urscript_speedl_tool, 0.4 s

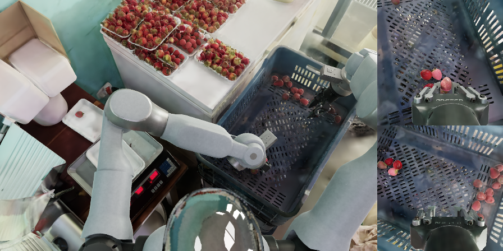R 433 1021 553, -20 98 4, 27 1 96, 43. L 253 1082 368, 36 92 17, 60 -9 -80, 26. Camera 1277, -2 90 44, 100 2 0

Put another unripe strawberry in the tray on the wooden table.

speedl(in_tool([0.000, 0.000, 0.000, 0.00, 0.00, 0.00]), a=5) # right
rq_move(145) # right
speedl(in_tool([0.009, 0.001, -0.045, 0.00, 0.00, 0.00]), a=5) # left
rq_move(195) # left
